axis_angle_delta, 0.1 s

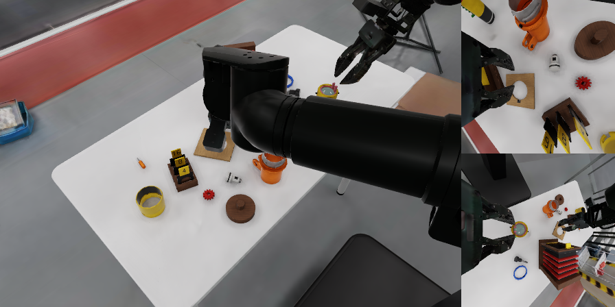R 397 -225 198, 26 43 -86, 86 -51 1, 31. L 553 71 46, 14 -22 -96, 85 53 0, 45. Camera 73 535 789, 45 -44 -77, -70 -71 0

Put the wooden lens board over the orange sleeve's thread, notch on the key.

right position: -0.4 -0.7 1.1; rotation: -0.96 0.21 0.19 0.2; gripper: 3.2
left position: 0.0 0.0 -1.0; rotation: 0.55 0.62 0.56 0.2; gripper: 4.3
